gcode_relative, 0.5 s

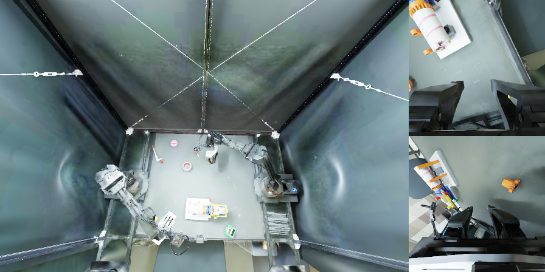R 148 -77 105, -66 -9 -74, 72 -34 -60, 37. L -224 175 212, 12 -12 -99, -85 50 -17, 38. Camera -196 16 1252, 43 -2 -90, 1 -100 3

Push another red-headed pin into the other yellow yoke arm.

T1 G91 G1 X5.1 Y5.1 Z-2.0 A-1.0 B-1.7 C-0.9 S38.2
T2 G91 G1 X-4.0 Y13.1 Z-3.4 A0.0 B-1.5 C-7.3 S38.9
